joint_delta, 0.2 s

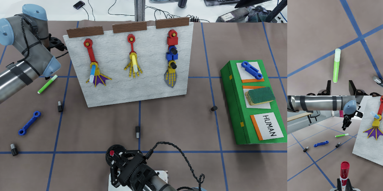R joints -8 -63 108 -39 53 31, 191 80 199, 47 68 -57, 74 -65 -16, 14. L joints -57 -128 -69 -66 -126 11, 575 468 81, -41 30 -86, -55 -84 -3, 38. Camera 199 -14 797, 34 -2 -94, -1 -100 2

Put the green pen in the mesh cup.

R500499500501500501487 L492488525492483520500
